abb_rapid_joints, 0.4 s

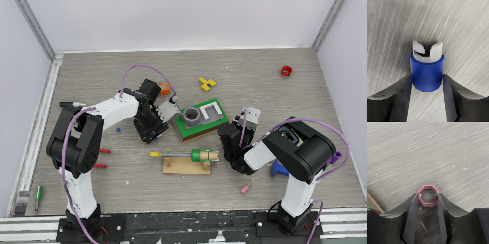R joints 37 104 26 44 59 30, 342 -214 28, 86 -41 -29, -43 -90 -1, 25. L joints -27 109 72 -40 8 38, 321 138 21, 12 -22 -97, -91 -41 -2, 41. Camera -182 16 959, 51 -1 -86, -3 -100 -1
T_ROB_R: MoveAbsJ [37.4,103.7,26.4,44.2,58.7,29.6], vmax, fine, tool0;
T_ROB_R: g_MoveTo 25.4;
T_ROB_L: MoveAbsJ [-27.4,109.0,71.6,-40.3,8.0,37.8], vmax, fine, tool0;
T_ROB_L: g_MoveTo 40.7;

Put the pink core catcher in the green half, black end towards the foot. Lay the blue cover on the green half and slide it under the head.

T_ROB_R: MoveAbsJ [39.6,87.7,34.0,18.2,57.9,30.4], vmax, fine, tool0;
T_ROB_R: g_MoveTo 15.2;
T_ROB_L: MoveAbsJ [-27.8,105.8,82.9,-53.7,8.7,37.2], vmax, fine, tool0;
T_ROB_L: g_MoveTo 29.4;
